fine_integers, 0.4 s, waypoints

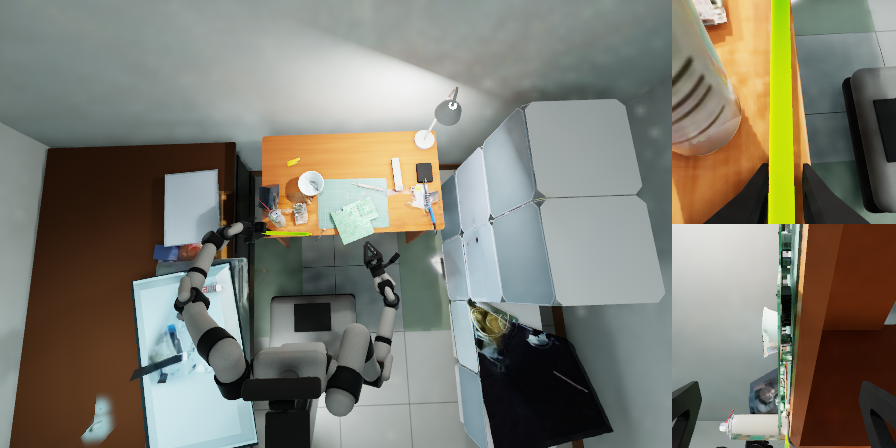R 399 -267 13, 94 34 0, 0 -1 -100, 89. L 467 147 16, -6 -72 -69, -100 8 0, 18. Camera 212 -131 1465, 19 -1 -98, -4 -100 0
39915,-26702,1257,-13570,9471,-9548,8868,46666,14673,1603,16661,-17950,7136,1847

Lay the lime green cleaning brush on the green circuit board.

39955,-26695,1188,-13571,9480,-9541,8996,46866,14666,2003,16757,-17898,7358,212
